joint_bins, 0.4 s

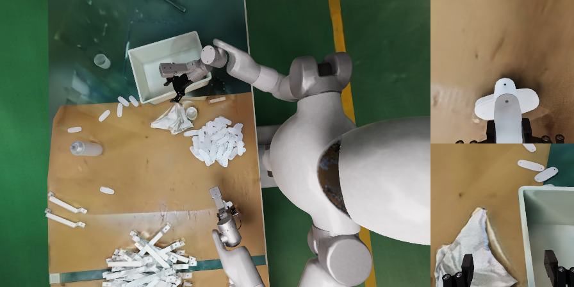R joints -6 14 23 -117 -15 55 52, 460 -320 204, 77 22 -60, 28 -96 1, 71. L joints -92 57 132 -121 -69 54 1, 255 235 65, 0 -1 -100, -93 -38 1, 26. Camera 287 -31 994, 0 -7 -100, -100 7 0

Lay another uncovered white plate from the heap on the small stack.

128 128 128 128 128 128 128 255 145 118 129 143 130 116 135 78
